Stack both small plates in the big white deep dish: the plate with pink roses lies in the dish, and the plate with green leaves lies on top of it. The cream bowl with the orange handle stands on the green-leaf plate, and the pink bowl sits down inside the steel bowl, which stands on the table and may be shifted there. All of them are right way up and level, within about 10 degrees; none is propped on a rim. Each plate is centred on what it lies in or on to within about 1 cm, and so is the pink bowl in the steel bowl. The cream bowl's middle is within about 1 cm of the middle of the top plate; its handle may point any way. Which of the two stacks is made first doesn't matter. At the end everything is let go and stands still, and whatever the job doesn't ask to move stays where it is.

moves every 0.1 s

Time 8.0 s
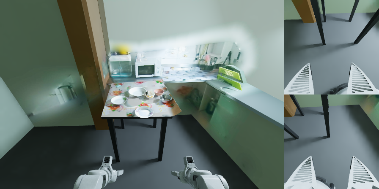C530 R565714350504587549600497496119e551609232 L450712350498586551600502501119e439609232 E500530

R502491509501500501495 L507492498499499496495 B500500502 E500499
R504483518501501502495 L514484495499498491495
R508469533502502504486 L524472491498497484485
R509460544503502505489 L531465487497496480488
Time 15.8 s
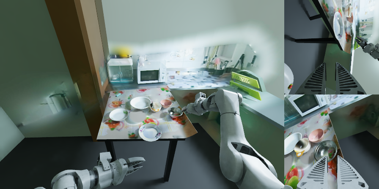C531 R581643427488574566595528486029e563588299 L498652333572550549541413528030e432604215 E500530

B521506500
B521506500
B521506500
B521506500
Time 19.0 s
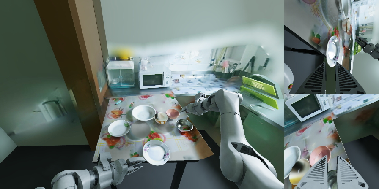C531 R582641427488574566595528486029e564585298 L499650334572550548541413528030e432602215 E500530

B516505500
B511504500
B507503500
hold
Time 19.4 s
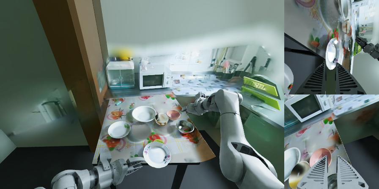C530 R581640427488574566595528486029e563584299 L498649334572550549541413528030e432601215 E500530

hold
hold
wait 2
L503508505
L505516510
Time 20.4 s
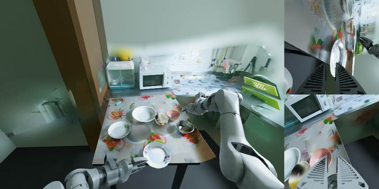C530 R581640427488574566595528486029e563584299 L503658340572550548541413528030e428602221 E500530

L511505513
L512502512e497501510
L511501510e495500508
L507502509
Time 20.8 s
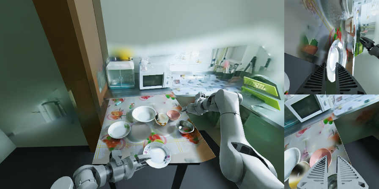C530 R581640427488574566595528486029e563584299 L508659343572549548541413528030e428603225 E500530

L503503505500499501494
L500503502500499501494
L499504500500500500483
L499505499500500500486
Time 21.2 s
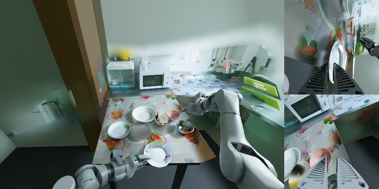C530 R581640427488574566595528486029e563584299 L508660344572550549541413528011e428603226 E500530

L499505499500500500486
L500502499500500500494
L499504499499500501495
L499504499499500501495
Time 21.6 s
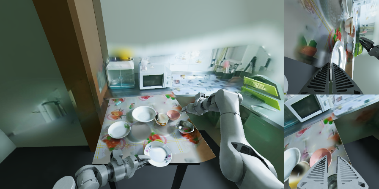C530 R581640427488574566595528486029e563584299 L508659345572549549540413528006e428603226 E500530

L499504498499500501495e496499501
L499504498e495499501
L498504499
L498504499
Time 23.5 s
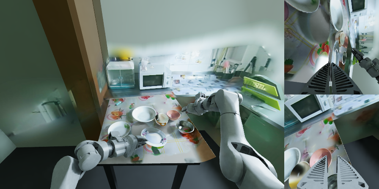C530 R581640427488574566595528486029e563584299 L504639364564553556539415535003e432605237 E500530

L492485573501491499498e499500553
L492488573502492499498e497496554
L488492574501492500498
L490491574501492499498
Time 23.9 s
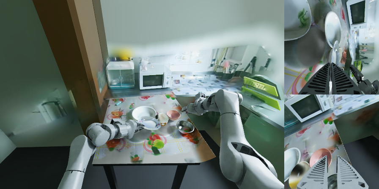C530 R581640427488574566595528486029e563584299 L500639391557554562536416540003e432604258 E500530

L492489574502492498498
L492490573502492499498
L493495568501492499498
L494499564501493499498
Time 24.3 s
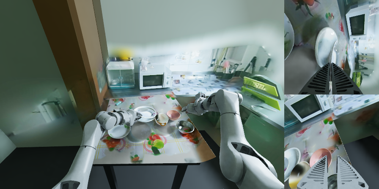C530 R581640427488574566595528486029e563584299 L496640417549554568532416544003e435599277 E500530

L496501548501495499498
L498499534501496499498
L501497518
L503494508
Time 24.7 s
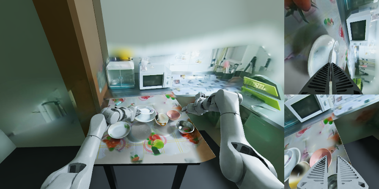C530 R581640427488574566595528486029e563584299 L494642428546554570530416545003e436593286 E500530

L503494503
L503494502
L503494503
L502495502
L501497501
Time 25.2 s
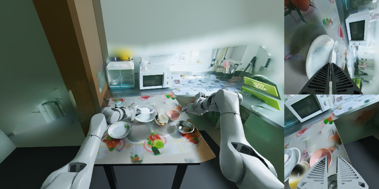C530 R581640427488574566595528486029e563584299 L495641429546553571529415545003e436593286 E500530

L501498500
hold
hold
hold
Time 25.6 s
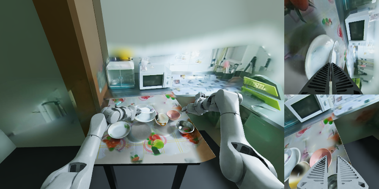C530 R581640427488574566595528486029e563584299 L495641429546553571529415544003e436593287 E500530

hold
L500508502
L499516503498500500498
L497520503
L496516503
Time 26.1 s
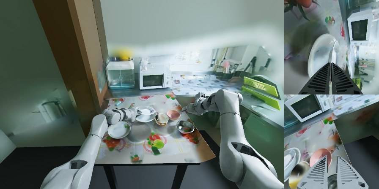C530 R581640427488574566595528486029e563584299 L496646430547554570528416546003e436592288 E500530

L497514501
L497513501
L497508501
L497504501
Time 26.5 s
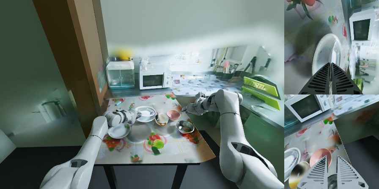C530 R581640427488574566595528486029e563584299 L495650430547554570528416546003e435591289 E500530

L497501501
L497501500
L497501500
L497501501
L498501500
hold
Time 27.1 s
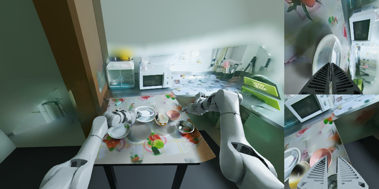C530 R581640427488574566595528486029e563584299 L495650430547554570529416546003e435591289 E500530

hold
hold
L501497500498500501522
L503493501497500502522
L505490504495500503540
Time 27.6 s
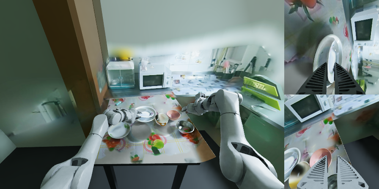C530 R581640427488574566595528486029e563584299 L495650429545558568532419549028e436590291 E500530

L506492506494500503526
L507493508494500504538
L508495507493500504527
L507495508493500505538
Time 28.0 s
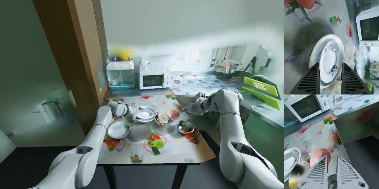C530 R581640427488574566595528486029e563584299 L496648432540567562536426557076e439585298 E500530

L507495509493501505526
L507491507495501503534
L505488506497500502523
L501488499499500500512
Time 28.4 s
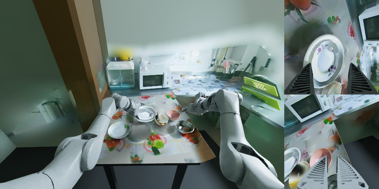C530 R581640427488574566595528486029e563584299 L497645434538573557540431561115e441579304 E500530

L498489492
L495485486
L492483482
L481490476500501500488
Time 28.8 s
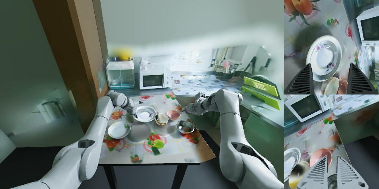C530 R581640427488574566595528486029e563584299 L494638429538572557540431561113e439584298 E500530

L471499469501502499488
L460505460501503499478
L456506455501503499485
L450506453501503500476
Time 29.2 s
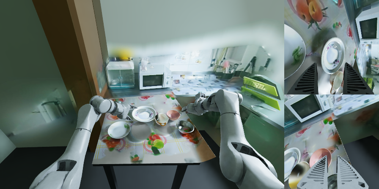C530 R581640427488574566595528486029e563584299 L480636414543569558540428557081e427592284 E500530

L442509453501502501485
L444508453501502501476
L452508451501504500485
L454511451501504500479e456487453
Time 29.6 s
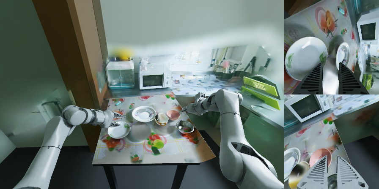C530 R581640427488574566595528486029e563584299 L459637397546567558540426553048e410592266 E500530

L454513452501504500488e455479453
L455523456500503501488
L462529461501503500495
L477529471500503499500e483487480
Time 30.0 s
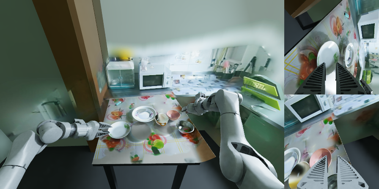C530 R580640427488574566595528486029e563584299 L443643383549565559542424549032e398586252 E500530

L485525480e487488490
L491514490
L497507495
L500503497
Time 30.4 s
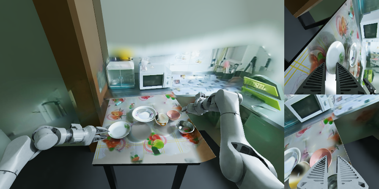C530 R581640427488574566595528486029e563584299 L440648380549565558542424550032e396584250 E500530

L500503497
L500502498
hold
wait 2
R497509506
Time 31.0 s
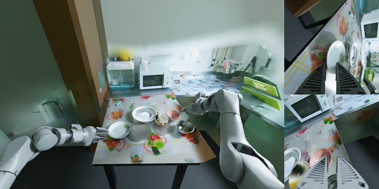C530 R581641428488574566595528486029e563584299 L440648379549565557542424550032e396584250 E500530

R494519512
R491524515
R490526516499500500500
R491522511
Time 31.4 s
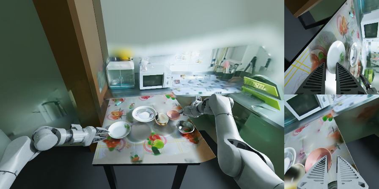C530 R578650433488575566595529485029e562582301 L440648379549565557542424550032e396584250 E500530

R492517506
R495509502500499499485
R498503501500499499485
R500500501500500500479
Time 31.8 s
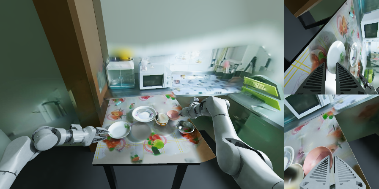C530 R576654434487575565595529486007e561581302 L440648379549565557542424550032e396584250 E500530

R500499501500500500487
hold
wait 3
R500487499
R501474498
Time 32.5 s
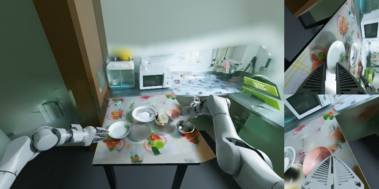C530 R576650434487575565595528486002e562581302 L440648379549565557542424550032e396584250 E500530

R505458489
R509449480
R516464460
R528483443
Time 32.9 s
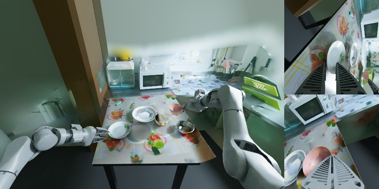C530 R578634428486573567594531486002e568584298 L440648379549565557542424550032e396584250 E500530

R535502428e572537438
R539509417498500497498e566536429
R532517425498499497498e555529433
R526523442498499497498e541519444
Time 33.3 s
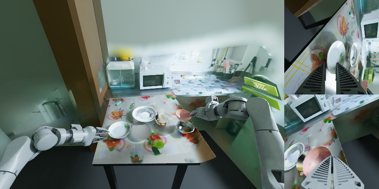C530 R587635406486573566595530487002e585594281 L441648379549565557542424550032e396584250 E500530

R517519472498500497498
R505507492
R498500499
R497499499
R498499500
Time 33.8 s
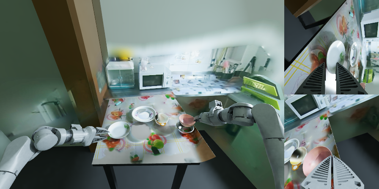C530 R590639402488574566595528486002e589596275 L440648379549565557542424550032e396584250 E500530

R498500499
hold
hold
hold
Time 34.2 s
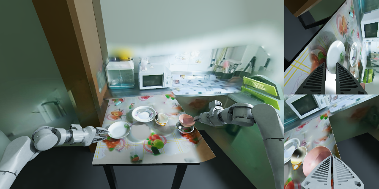C530 R590639402488575566595528486002e589596274 L440648379549565557542424550032e396584250 E500530

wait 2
R500509500499501500498
R499519500
R498525499
R501524498e516499488
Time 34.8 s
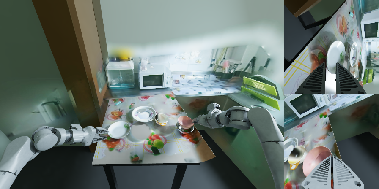C530 R589645402487574566595529486002e589597272 L440648379549565557542424550032e396584250 E500530

R502520498e518497489
R506517498
R503510498
R501506498
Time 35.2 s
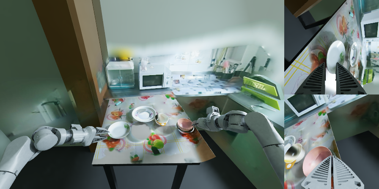C530 R589649402487575565595529485002e593596269 L440648379549565557542424550032e396584250 E500530

R502503499
R501503499
R501503499
R501503500
hold
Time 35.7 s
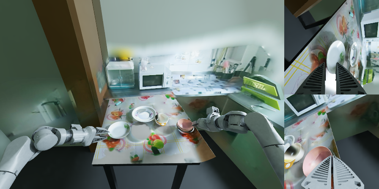C530 R590650402488575565595528485002e593596269 L440648379549565557542424550032e396584250 E500530

hold
hold
hold
R500499500499500499528
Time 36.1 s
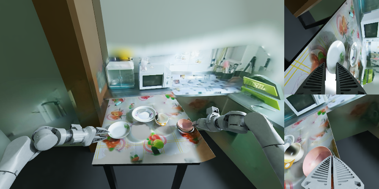C530 R590650402488575565595528485006e593596269 L440648379549565557542424550032e396584250 E500530

R500498500499500499528
R499496499500499500520
R498494499e511495498
R502488499e514493499
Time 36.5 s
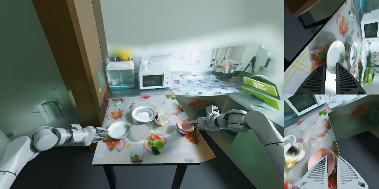C530 R589648402488575565595528486029e595595270 L440648379549565557542424550032e396584250 E500530

R511485498
R495480508500496499500
R477476518500492499500
R459480528500488499500e506479533
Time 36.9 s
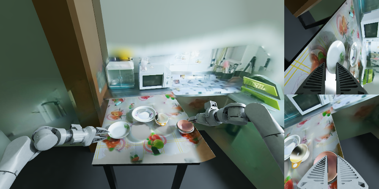C530 R583643405483576563596526494029e596591276 L440648379549565557542424550032e396584250 E500530

R452484535501486499500e504476538
R457485541502488499500
R456488543503488498500
R455494539502488499505
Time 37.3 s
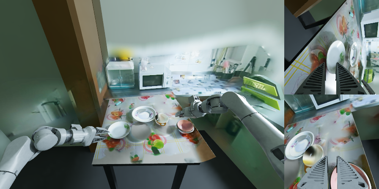C530 R563642419473576559596524513030e594583290 L440648379549565557542424550032e396584250 E500530

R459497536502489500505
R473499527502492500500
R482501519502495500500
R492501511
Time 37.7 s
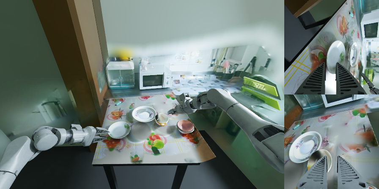C530 R553644427467576557594523523033e588577299 L440648379549565557542424550032e396584250 E500530

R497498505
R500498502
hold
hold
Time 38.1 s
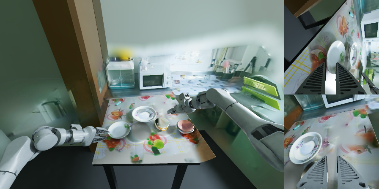C530 R552644428467575557594523523033e588577300 L440648379549565557542424550032e396584250 E500530

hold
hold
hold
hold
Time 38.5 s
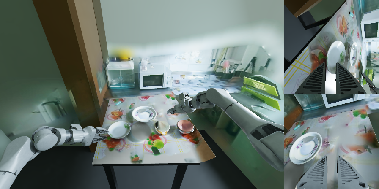C530 R552644428467575557594523523033e588577300 L440648379549565557542424550032e396584250 E500530

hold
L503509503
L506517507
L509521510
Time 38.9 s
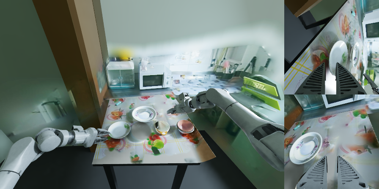C530 R552644428467575557594523523033e588577300 L442653380549566557543425550032e397585252 E500530

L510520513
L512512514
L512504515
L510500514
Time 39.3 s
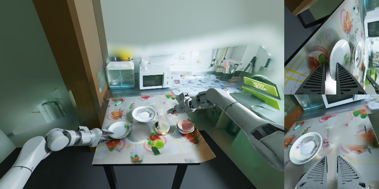C530 R552644428467575557594523523033e588577300 L446658385549566557543425550032e399586257 E500530

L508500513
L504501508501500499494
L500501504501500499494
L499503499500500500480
